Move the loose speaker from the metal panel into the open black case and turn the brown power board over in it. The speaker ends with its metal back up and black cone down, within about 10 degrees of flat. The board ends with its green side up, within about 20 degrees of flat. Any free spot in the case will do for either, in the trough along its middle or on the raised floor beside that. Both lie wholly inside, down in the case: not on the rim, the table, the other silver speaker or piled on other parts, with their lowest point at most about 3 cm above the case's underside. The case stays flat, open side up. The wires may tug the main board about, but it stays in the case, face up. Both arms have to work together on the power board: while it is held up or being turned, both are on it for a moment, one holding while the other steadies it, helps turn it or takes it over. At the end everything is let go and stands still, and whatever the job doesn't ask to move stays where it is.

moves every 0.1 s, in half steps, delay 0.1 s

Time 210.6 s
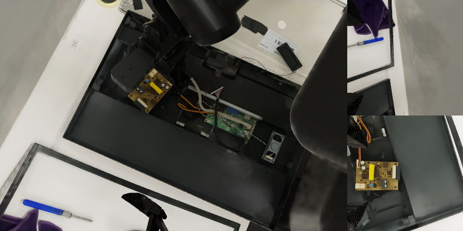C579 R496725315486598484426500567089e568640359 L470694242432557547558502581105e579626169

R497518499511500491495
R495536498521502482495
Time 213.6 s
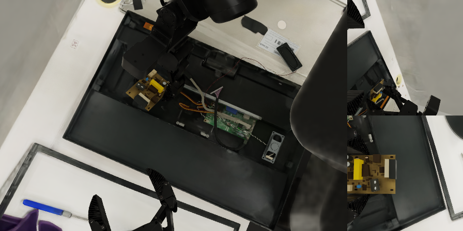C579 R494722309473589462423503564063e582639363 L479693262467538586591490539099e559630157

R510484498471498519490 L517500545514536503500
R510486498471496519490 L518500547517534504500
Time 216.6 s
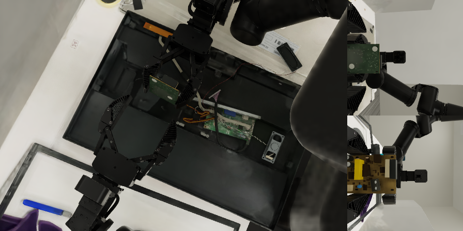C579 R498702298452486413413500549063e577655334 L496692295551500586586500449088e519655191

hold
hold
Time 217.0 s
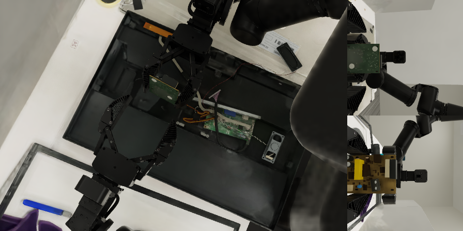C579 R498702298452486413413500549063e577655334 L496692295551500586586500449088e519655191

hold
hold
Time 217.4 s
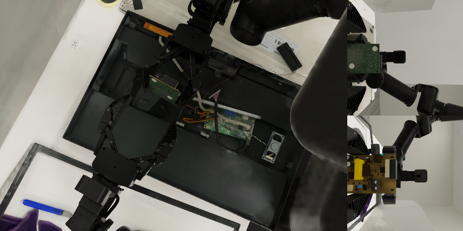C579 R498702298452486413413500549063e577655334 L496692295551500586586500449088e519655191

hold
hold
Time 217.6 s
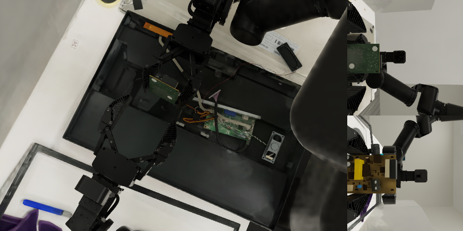C579 R498702298452486413413500549063e577655334 L496692295551500586586500449088e519655191

hold
hold
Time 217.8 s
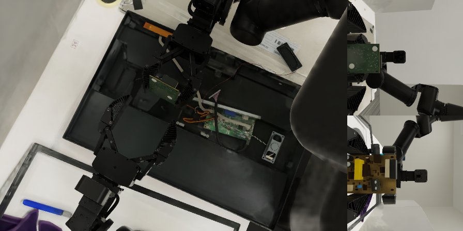C579 R498702298452486413413500549063e577655334 L496692295551500586586500449088e519655191

hold
hold
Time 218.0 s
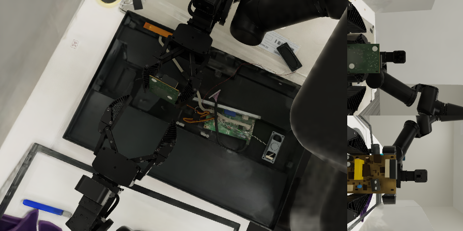C579 R498702298452486413413500549063e577655334 L496692295551500586586500449088e519655191

hold
hold
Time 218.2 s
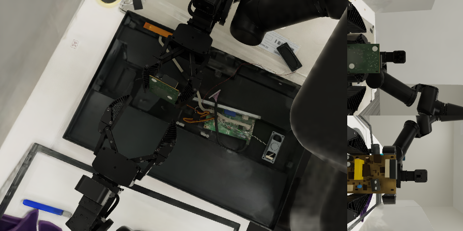C579 R498702298452486413413500549063e577655334 L496692295551500586586500449088e519655191

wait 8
L510500518
L518500531
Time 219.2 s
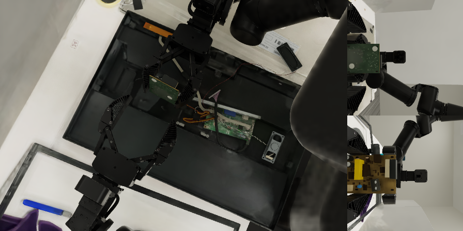C579 R498702298452486413413500549063e577655334 L496692295551500586586500449088e519655191

L521498533
L514496527
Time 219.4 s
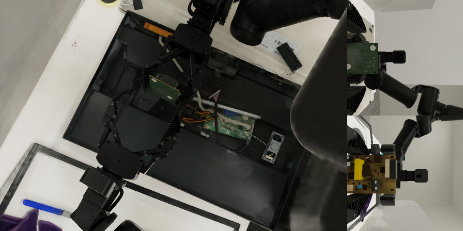C579 R498702298452486413413500549063e577655334 L498692299551500586586500449088e520656192

L511498521
L506498513
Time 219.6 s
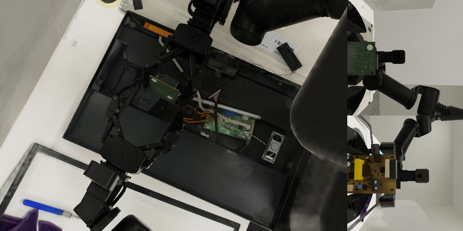C579 R498702298452486413413500549063e577655334 L499692301551500586586500449088e520656193

L505500511e493498494
L506500513e491498493
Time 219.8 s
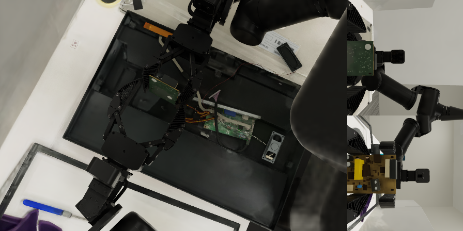C579 R498702298452486413413500549063e577655334 L500692302551499586586500449088e520656194

L508502509
L507500510
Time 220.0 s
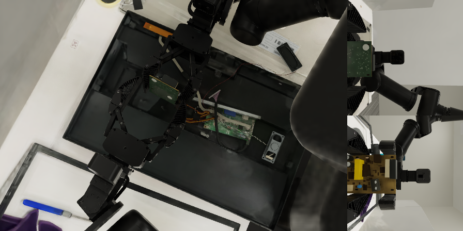C579 R498702298452486413413500549063e577655334 L501692304551500586586500449088e519656194

L507500512
L507500510
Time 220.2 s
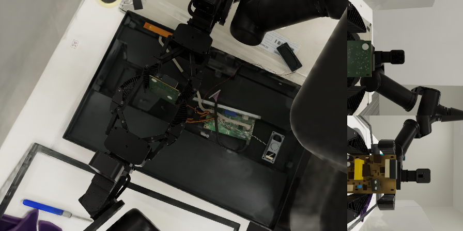C579 R498702298452486413413500549063e577655334 L501692305551500586586500449088e519656194

L502500506500498500460
L499500503500498500460
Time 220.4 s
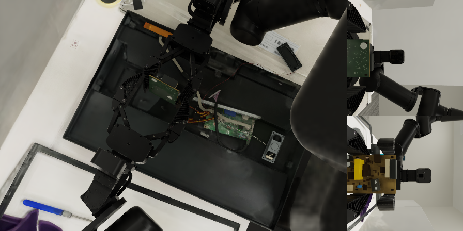C579 R498702298452486413413500549063e577655334 L502692306551500586586500449086e519656195

L500500500500500500460
L502500499500500500460
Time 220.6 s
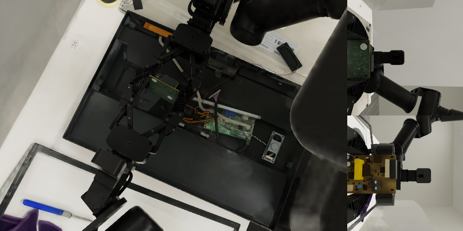C579 R498702298452486413413500549063e577655334 L502692306551500586586500449063e519656195

L502500499498500501460
L502500499500500500460
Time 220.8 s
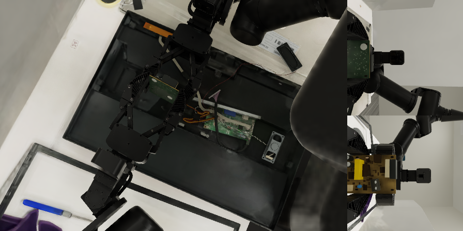C579 R498702298452486413413500548063e577655334 L502692306551500586586500449063e519656194

L500500500500500500460
hold
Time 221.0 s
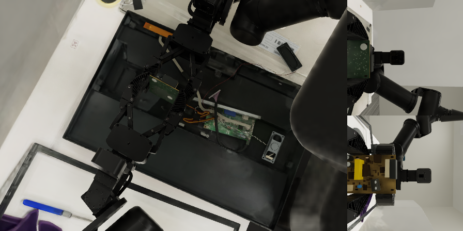C579 R498702298452486413413500548063e577655334 L502692306550500586586500450063e520656194

hold
hold
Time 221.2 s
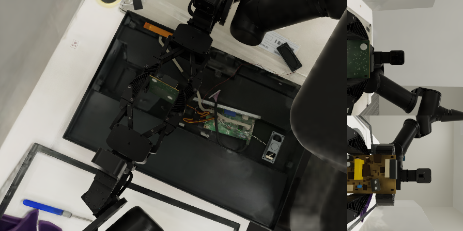C579 R498702298452486413413500548063e577655334 L502692306550500586586500450063e520656194

hold
R500500500500500500518
R501500502500500500518
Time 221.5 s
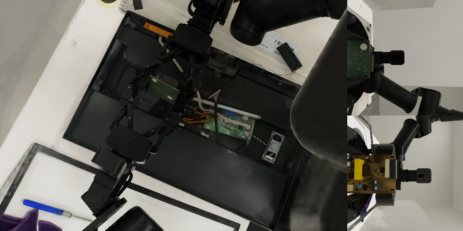C579 R498702298452486413413500548063e577655334 L502692306550500586586500450063e520656194

R517504525505502496515
R534510549509502492507
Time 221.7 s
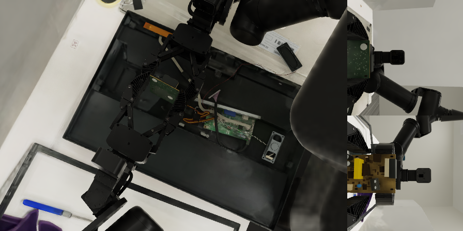C579 R498702299451487414413500549075e578654335 L502692306551500586586500449063e520656194

R547516554510502489500
R553516542514504483500 L496510495490494502490
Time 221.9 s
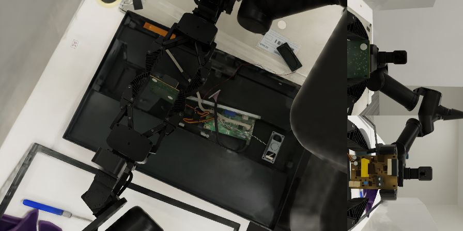C579 R501703305450492414414501550079e583653340 L502692306551500586586500449063e520656194

R561516537519504479500 L492520491480488504490e501486447
R552510519513500486500 L495512489486492502490e500488459
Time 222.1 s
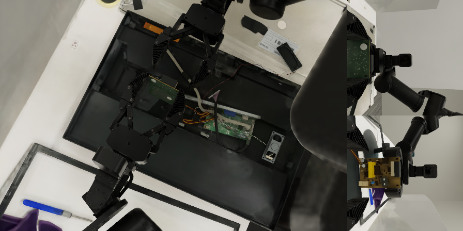C579 R505704310447500415415503553079e591650345 L501694305547505588588498453063e520656192

R551510508515502485500 L497516488482490503490
R560514509521506478500 L491526489472482506490
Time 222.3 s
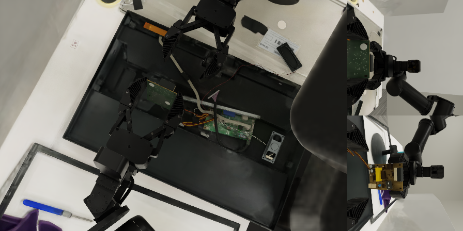C579 R509705313446508416416504555079e598645351 L500695304544511589590496456063e520654187

R580516518525504472500 L489530479467480505490
R577514513525504472500 L489528481467480505490
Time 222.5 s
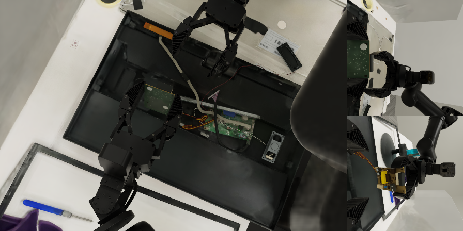C579 R515707315444520419419507558079e606638357 L498699303537522590593493463063e521653182

R574512514525506472500 L490528482467480505490
R575510513525504472500 L489526485467482505490
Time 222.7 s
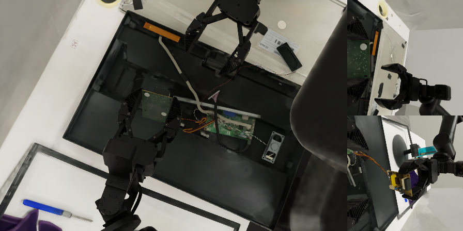C579 R521709318444533424421509561079e613628364 L497703301530534589595491472063e523651177

R575512511525504472500 L489526485468482507490
R573512512526506474500 L488526483468480507490
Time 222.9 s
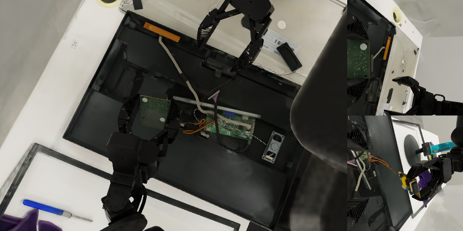C579 R528710320446546429424510564079e616618369 L495706299523546586597490480063e524650175

R572514510525506472500 L493526483469480505490
R572514506525504472500 L492526486469480505490
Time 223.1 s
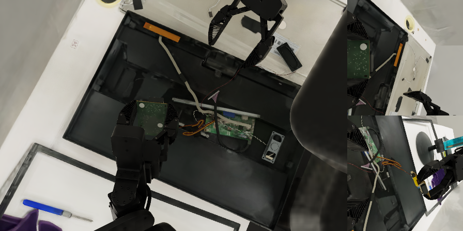C579 R534712323449558437428510568079e617608374 L494709297515557581599490488063e525650174

R570514505523504473500 L491526489469480505490
R570514505523506473500 L489524490470482506490
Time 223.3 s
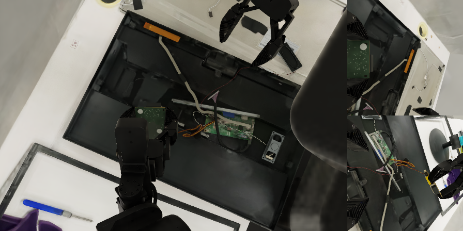C579 R540714325453568444430510571079e616600377 L493713295508567574600491497063e526651176

R566516506525506472500 L488524492467484505490
R564514503524506470500 L491526493467484503490
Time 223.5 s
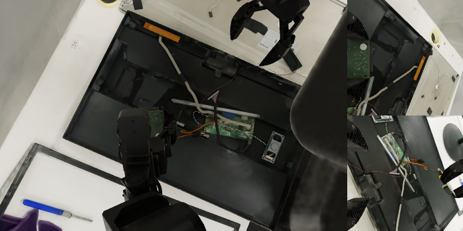C579 R547716327458578453434510574079e614594379 L491717293502576565600493505063e526652180

R560512503523508473500 L490524498468486503490
R557514502524506474500 L492528497468490503490
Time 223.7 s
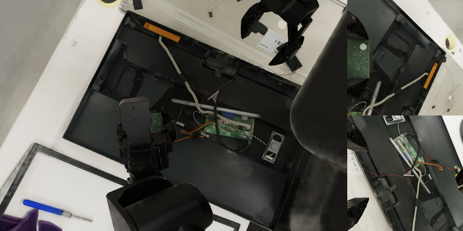C579 R553718328466586462437509577079e613591380 L490720291497583555599496512063e525655186

R557516502523506473506 L493532499466492502490
R548514501524508474506 L493534499464494498490
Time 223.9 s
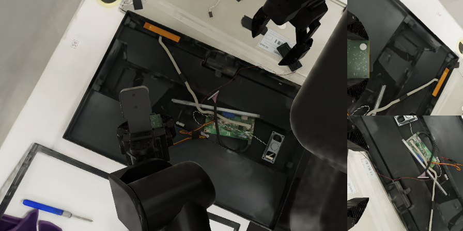C579 R560720329474592471440508580079e613591380 L490723290495589545599498516063e522656193

R523504497514504487505 L495518504478498499490
R517504495510502489500 L493518503480500500490
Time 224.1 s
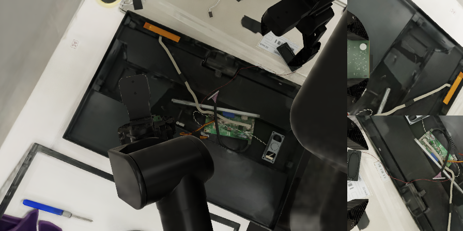C579 R564721330481596479443506582083e613593380 L489726290495594534598499518063e519657201

R528510505517504484500 L497526497477500497490
R525508498515506485500 L509530501474500496490e539506586
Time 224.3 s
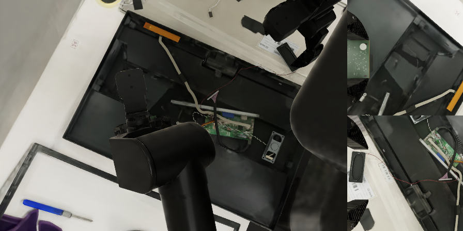C579 R567722330486598485444505583084e614596379 L488727290495596528598500518063e520658207

R509504496506504493500 L509522501483500496490e524502557
R506504498504502494500 L509516501492500497490
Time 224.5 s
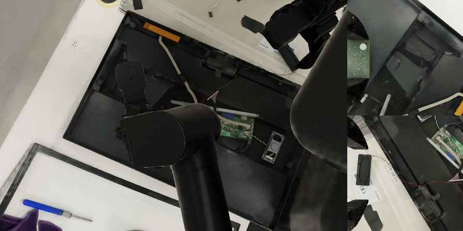C579 R569723330490599490446503584084e615601377 L488730290496598521598500518063e523658214

R512506503508502492500 L498512496493498499490
R511506500508502492500 L497510499493498499490
